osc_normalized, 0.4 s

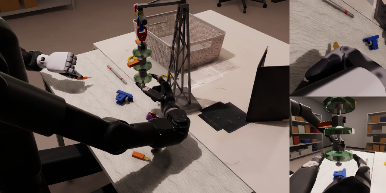R 460 0 128, -54 81 24, 83 55 0, 61, tips 6 82 173, 7 160 179, -12 101 122, -23 102 121, -37 101 123. L 316 245 47, 57 -41 -71, 14 -81 57, 14, tips 29 113 162, 31 153 166, 30 111 106, 50 114 101, 65 118 97. Camera 47 -779 683, 39 72 -58, 88 -48 -1

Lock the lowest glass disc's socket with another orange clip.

[0.000, 0.000, 0.000, 0.000, 0.000, 0.000, 0.03, 0.000, 0.000, 0.000, 0.000, 0.000, 0.000, 0.000, 0.000, 0.000, 0.000, 0.000, 0.000, 0.000, 0.000, 0.000, -0.013, -0.114, 0.138, -0.445, 0.074, 0.000, 0.94, 0.000, 0.000, 0.000, 0.000, 0.000, 0.000, 0.000, 0.000, 0.000, 0.000, 0.000, 0.000, 0.000, 0.000, 0.000]
